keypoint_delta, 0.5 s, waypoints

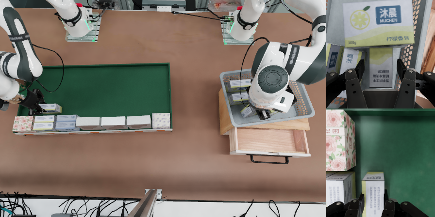R -620 948 322, 1 100 1, -3 -1 100, 33. L 389 777 265, 33 94 10, 30 0 -95, 61. Camera 1071, 0 95 32, 100 0 0

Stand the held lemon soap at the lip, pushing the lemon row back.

R551417527490492434462505526 L500497499482499559518500442
